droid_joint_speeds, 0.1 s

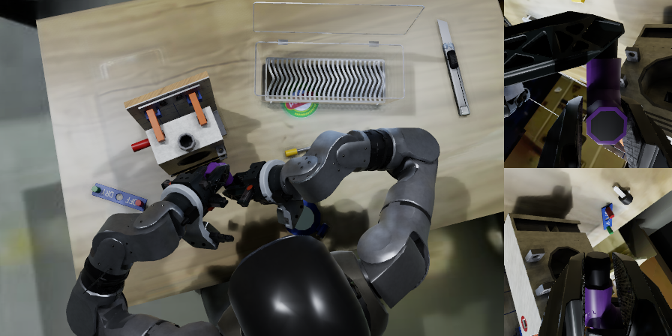R joints -48 -50 29 -40 -40 -43 65, 209 1 132, 33 62 -71, -53 74 41, 18. L joints -53 49 -19 -28 27 -50 -71, 236 10 165, 34 -67 -66, 46 73 -50, 23. Camera 100 19 931, 15 -8 -99, -46 -89 0

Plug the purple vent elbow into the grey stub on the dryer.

[0.00, 0.00, 0.00, 0.00, 0.00, 0.00, 0.00, 0.62, 0.00, 0.00, 0.00, 0.00, 0.00, 0.00, 0.00, 1.00]
